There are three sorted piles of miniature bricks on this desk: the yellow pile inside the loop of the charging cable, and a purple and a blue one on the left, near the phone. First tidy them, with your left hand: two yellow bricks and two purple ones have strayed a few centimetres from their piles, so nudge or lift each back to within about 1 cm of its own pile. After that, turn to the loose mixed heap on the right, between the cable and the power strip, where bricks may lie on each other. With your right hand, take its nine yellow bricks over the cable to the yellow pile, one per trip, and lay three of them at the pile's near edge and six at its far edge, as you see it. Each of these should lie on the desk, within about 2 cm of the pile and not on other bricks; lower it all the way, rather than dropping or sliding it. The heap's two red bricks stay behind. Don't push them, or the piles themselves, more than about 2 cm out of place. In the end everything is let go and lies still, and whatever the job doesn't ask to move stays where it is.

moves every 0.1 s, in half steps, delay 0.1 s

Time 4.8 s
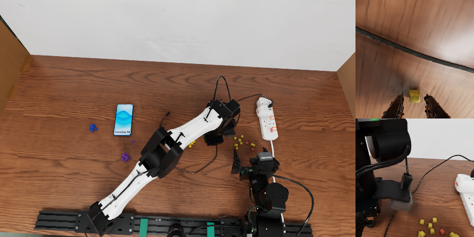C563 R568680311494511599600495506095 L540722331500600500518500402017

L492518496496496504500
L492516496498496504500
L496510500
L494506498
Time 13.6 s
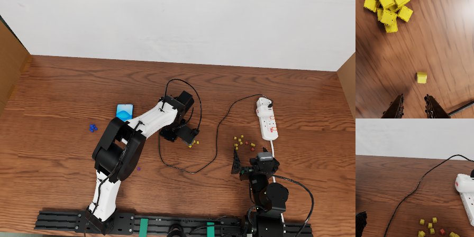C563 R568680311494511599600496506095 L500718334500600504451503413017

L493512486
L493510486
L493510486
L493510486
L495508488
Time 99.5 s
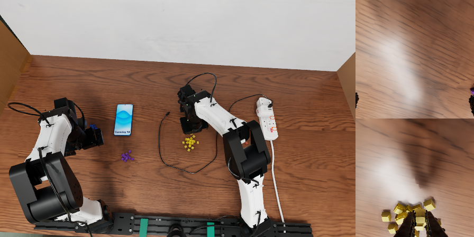C563 R521717340498600501597502524007 L419705318501600498595500532095

R488506499
R488504499
R488504499
R488504499
R490502498
R496500502
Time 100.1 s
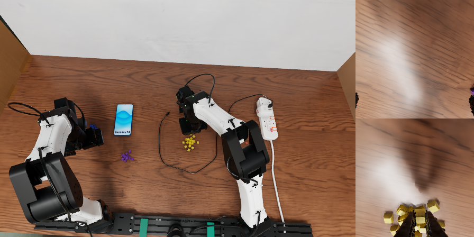C563 R519718339498600501597502524007 L419705318501600498595500532095

R498498504
R498498504
R500498502
R498496502
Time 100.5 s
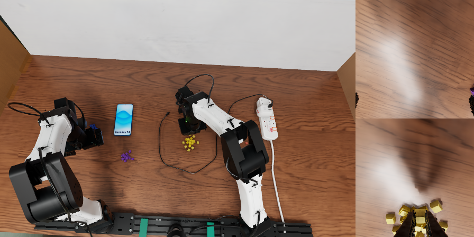C563 R519718340498600501597502523007 L419705318501600498595500532095

R498496502
R500496502
R498496502
R500496502
R500496504
R500510504500498500500
R498524504498494498500
R500530502496494498500
R502528500496496498500
R500518502
R500512502
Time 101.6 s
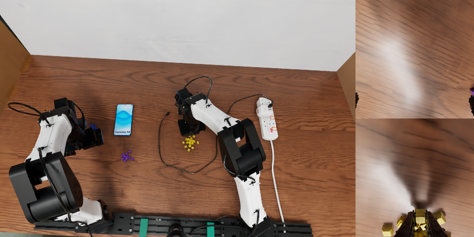C563 R519722340499600500597501523007 L419705318501600498595500532095

R502510500
R502510496
R502508496
R504508496
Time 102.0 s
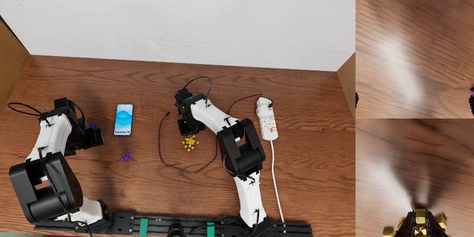C563 R519722340499600500597501524007 L419705318501600498595500532095

R504508496
R504508496
R504506496
R504506496
R502504496
R502504496
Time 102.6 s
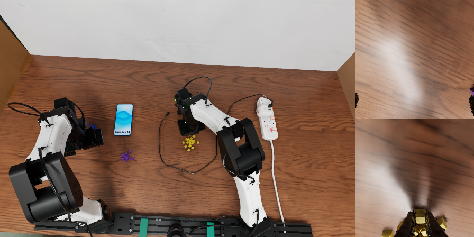C563 R519723340499600500597501525007 L419705318501600498595500532095

R502504496
R502502496
R502502496
R502502496
R502502498
R502502498
hold
R502502498
hold
R502502498498500498506
R502502498498500498506
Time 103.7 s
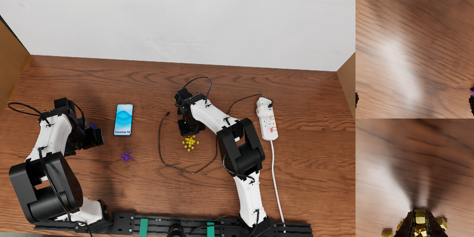C563 R519723340499600500597501525008 L419705318501600498595500532095

hold
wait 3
R498472506506500502500
R495442512512500505500
R496432508514500505500
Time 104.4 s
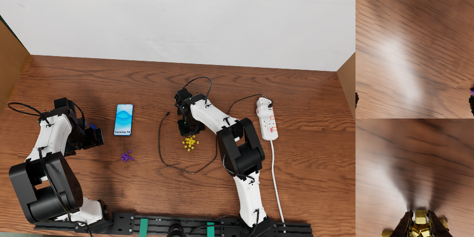C563 R519723339499600498597501525012 L419705318501600498595500532095

R496420510516500507500
R519418513516506507505
R543428512516512507505
R584444508514522505500
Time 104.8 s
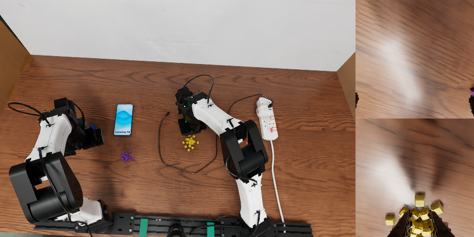C563 R520717339498600501597502524016 L419705318501600498595500532095

R618454507512532503500
R639456512512538503500
R645458509514540503500
R645460509514538501500
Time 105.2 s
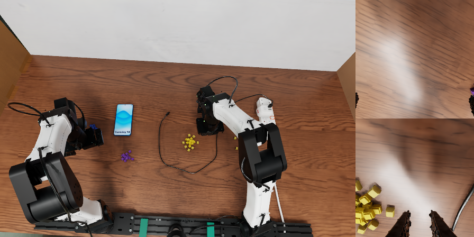C563 R543716338499600500600501504016 L419705318501600498595500532095

R642462506514536501500
R625466508514530501500
R608468507514526499500
R568488507510516500500
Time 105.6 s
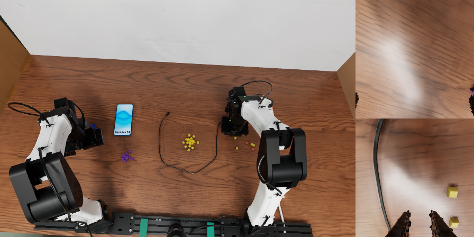C563 R565716336499600500599501484016 L419705318501600498595500532095

R538504502506508500500
R516506503
R510506504502502500500
R510504506
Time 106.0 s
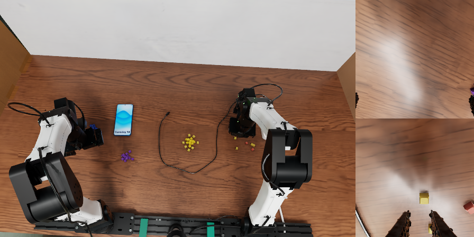C563 R568718336499600501598501481016 L419705318501600498595500532095

R510502506
R508494510
R508490510506502500500
R508490510506502500500
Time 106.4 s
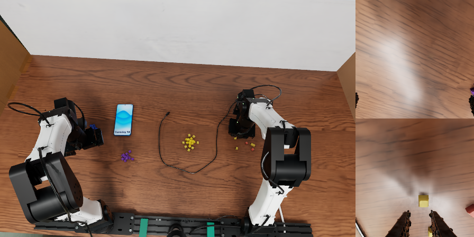C563 R568719336499600499598501481016 L419705318501600498595500532095

R508490510506502500500
R508490510506502500500
R508490510
R504490508
R502490506
R500492506
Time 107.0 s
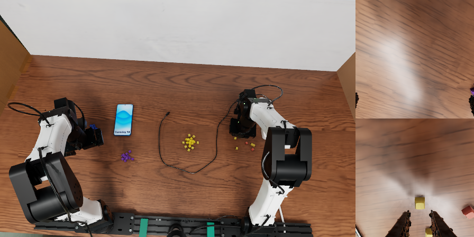C563 R569719336499600500598501480016 L419705318501600498595500532095

R500492506
R500492504
R500492504
R500492504
R500492504
R500492504
R500492504
R500494502
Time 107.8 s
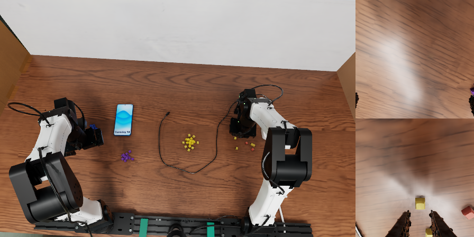C563 R569719336499600501598501480016 L419705318501600498595500532095

hold
hold
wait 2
R500510502
R502520502498500500500
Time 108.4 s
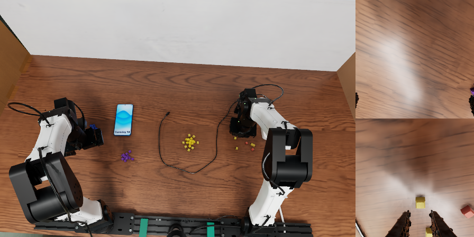C563 R569718337499600502598501480016 L419705318501600498595500532095

R502526500
R502530494492500500500
R500534492490500500500
R500536490490500500500
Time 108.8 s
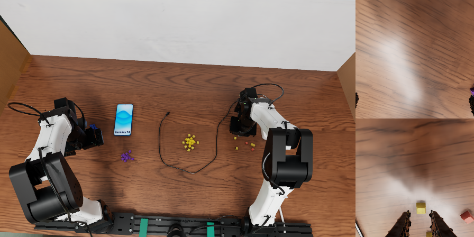C563 R570718338499600504598502480016 L419705318501600498595500532095

R500536490490500500500
R500532490490500500500
R499530488490500500500
R499530488490500500500
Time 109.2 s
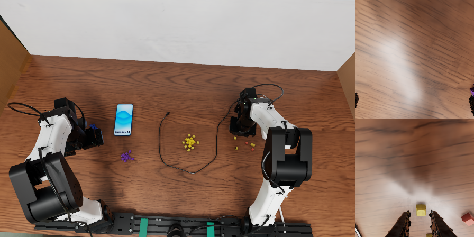C563 R570719338499600504598502480016 L419705318501600498595500532095

R499530488490500500500
R500524490492500500500
R500514494
R500506498
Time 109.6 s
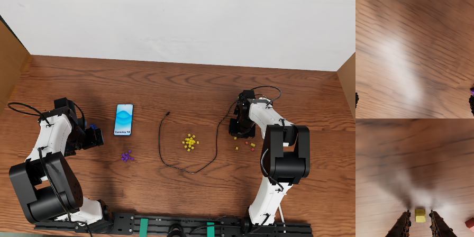C563 R570722337499600500598501480016 L419705318501600498595500532095

hold
hold
hold
hold
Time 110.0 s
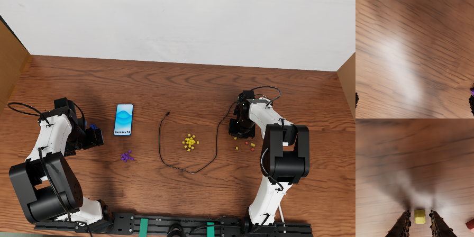C563 R570723337499600500598501480016 L419705318501600498595500532095

hold
R500500500500500500490
R500500498500500500490
hold
hold
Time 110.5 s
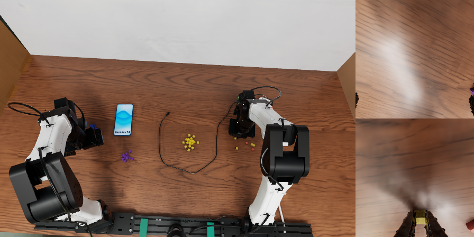C563 R570723337499600500598501480007 L419705318501600498595500532095

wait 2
R500474504506500500500
R500446510514500499500
R498434506514500499500
R498426502514500499500
R475428517516506499500
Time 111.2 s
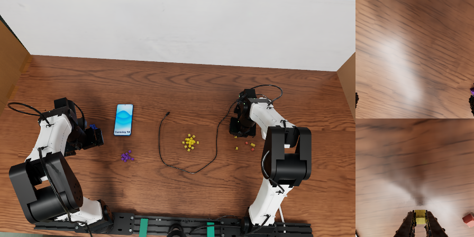C563 R570718338499600503598502480007 L419705318501600498595500532095

R449430534518512501500
R412454536512522501500
R381472533506528504500
R361484522502536506500
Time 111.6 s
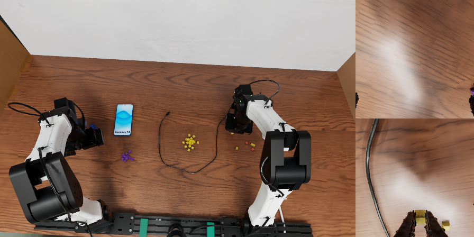C563 R559712340499600507597503476007 L419705318501600498595500532095

R353492521498544506500
R353494517498548506500
R353490521500550506500
R373490518502548506500
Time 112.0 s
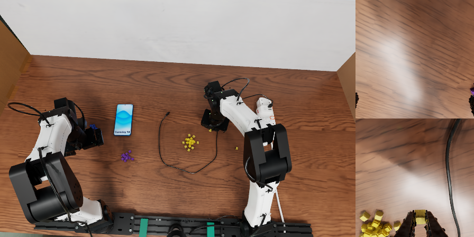C563 R535713342498600505592503461007 L419705318501600498595500532095

R389492515502544506500
R424500509502534504500
R452504508502524504500
R480516493496516500500
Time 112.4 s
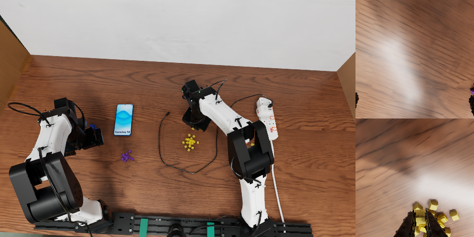C563 R522714343498600505585505447007 L419705318501600498595500532095

R491524486492510496500
R491520488494506498500
R490516490496504498500
R490508490
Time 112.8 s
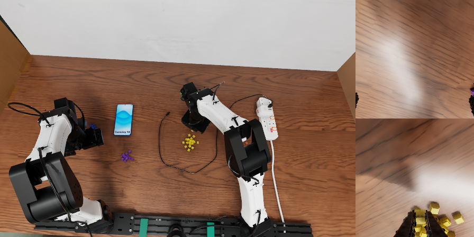C563 R522717342499600503583503444007 L419705318501600498595500532095

R490506490
R490506490
R490506490
R490506490
R492506490
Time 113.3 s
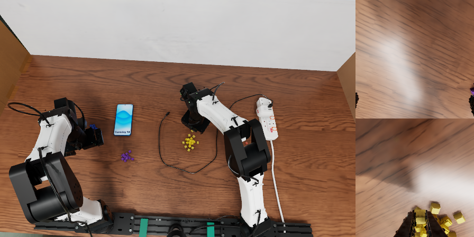C563 R522717342499600503583503444007 L419705318501600498595500532095

R496506494
R498504496
hold
hold
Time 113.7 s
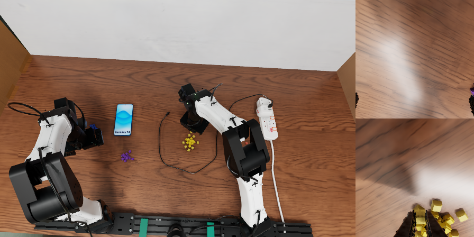C563 R521718341499600502582502443007 L419705318501600498595500532095

hold
R500512500498500498500
R500526502
R500530502496498498500
R502524500
R502514500
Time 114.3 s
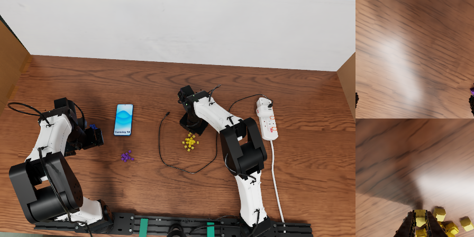C563 R521722341500600500582500443007 L419705318501600498595500532095

R500508502
R502504502
hold
hold
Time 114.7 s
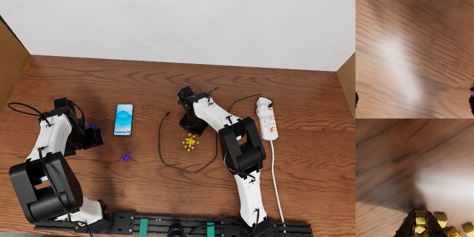C563 R521723341500600500582500443007 L419705318501600498595500532095

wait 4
R502502500498500498508
R502502500498500498508
R500502500498500498506
hold
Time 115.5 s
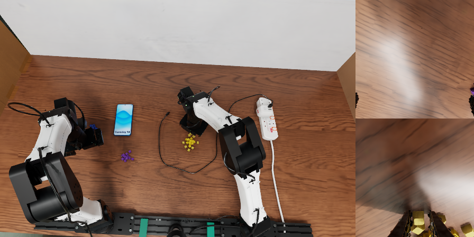C563 R521723341501600500582499443014 L419705318501600498595500532095

hold
R498500504
R496470508506500504500
R493442512514500507500
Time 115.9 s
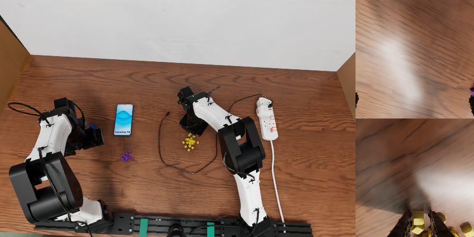C563 R521723341501600499582499443014 L419705318501600498595500532095

R494430508514500507500
R496420506514500507500
R520420499514494507500
R542428496516488507500
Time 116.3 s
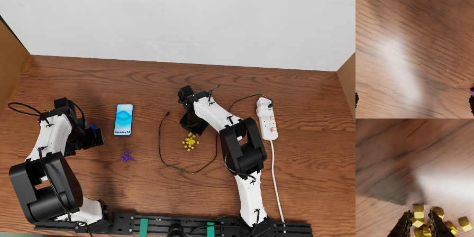C563 R521719341500600501583501444014 L419705318501600498595500532095

R579442478512480503500
R611454471512474501500
R635460464510468500500
R642462460512462499500
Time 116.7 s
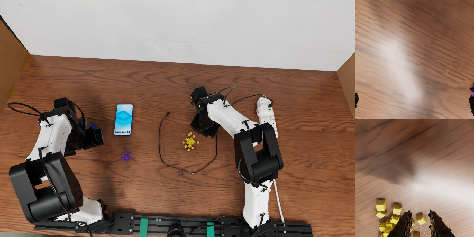C563 R537716335500600502588501452014 L419705318501600498595500532095

R640464460512458499500
R638468458512456497500
R618474463512458497500
R601478467510460498500
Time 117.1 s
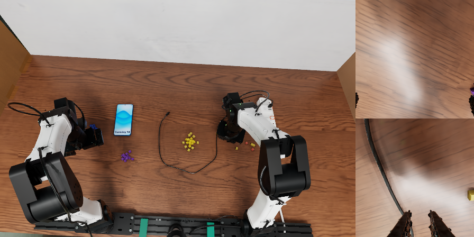C563 R561715328500600503594501466014 L419705318501600498595500532095

R563494475506468500500
R535510482502476500500
R514510489502486500500
R508508494502492502500
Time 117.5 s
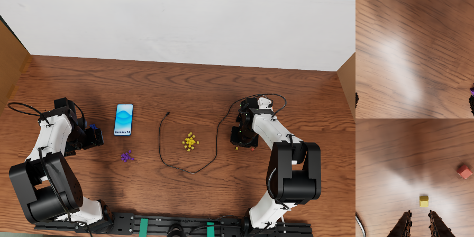C563 R569717326500600503598501479014 L419705318501600498595500532095

R506506494
R506504494
R504500494
R504498496
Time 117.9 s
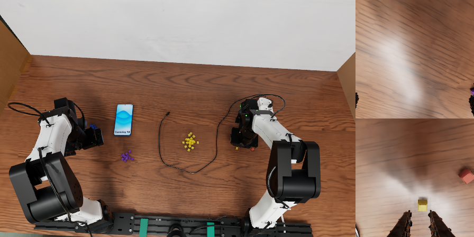C563 R569718326500600502598501481014 L419705318501600498595500532095

R504498494
R504496494
R504496494
R502494498
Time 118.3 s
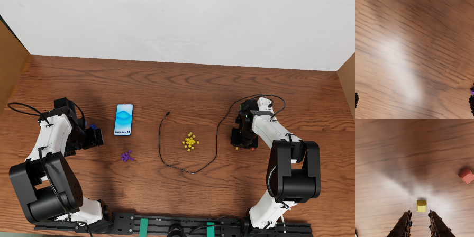C563 R570719325500600501598500481014 L419705318501600498595500532095

R502492502
R500490504
R500490504
R498490504
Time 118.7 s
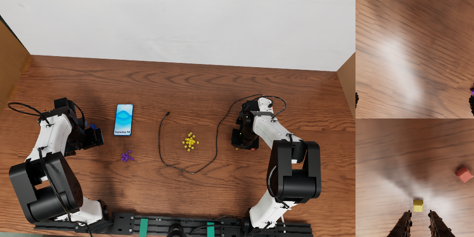C563 R570719325500600502598501480014 L419705318501600498595500532095

R498492502
R498496502
hold
hold
